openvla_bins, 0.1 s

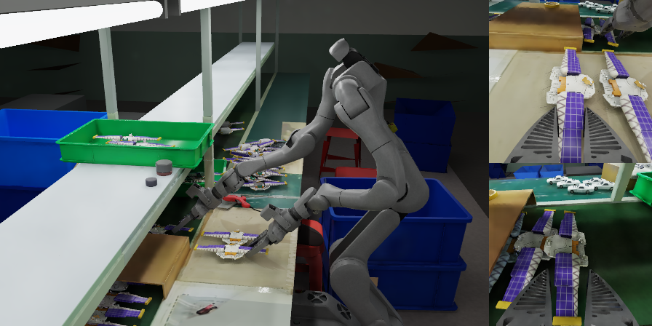R -288 275 2113, -71 62 35, 21 -29 93, 70. L 21 345 1912, -70 62 36, 14 -37 92, 48. Camera 1013, 0 -94 -34

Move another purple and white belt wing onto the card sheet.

127 129 129 128 128 128 149 128 129 128 128 128 128 11
